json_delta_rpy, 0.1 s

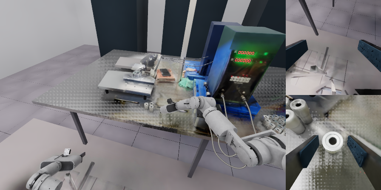R 752 -155 29, 65 26 -71, 37 -93 0, 53. L 516 408 -135, 74 0 -68, 1 -100 1, 94. Base. Camera 55 2 646, 81 0 -58, 0 -100 1

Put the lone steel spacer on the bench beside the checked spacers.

{"right": {"position": {"x": -5.0, "y": -1.6, "z": 8.9}, "rotation": {"roll": 0.1, "pitch": -0.1, "yaw": 0.0}, "grip": 0.58}}
